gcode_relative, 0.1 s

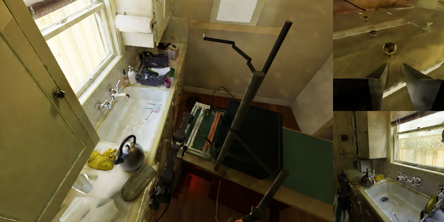R 13 616 67, 36 48 -80, -20 88 44, 27. Camera -196 826 1250, 29 -61 -73, -90 -43 0

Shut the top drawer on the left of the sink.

G91 G1 X5.0 Y1.4 Z-0.1 A0.3 B-0.4 C-0.2 S27.1
